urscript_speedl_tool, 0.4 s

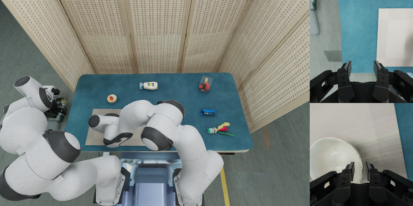R -312 1102 403, 5 98 20, -27 20 -94, 23. L -596 896 440, 0 100 0, 100 0 -1, 45. Camera 1166, -1 87 50, 100 1 0

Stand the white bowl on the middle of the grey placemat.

speedl(in_tool([0.000, -0.001, -0.126, 0.01, -0.01, 0.00]), a=5) # right
rq_move(150) # right
speedl(in_tool([0.000, 0.000, 0.000, 0.00, 0.00, 0.00]), a=5) # left
rq_move(122) # left
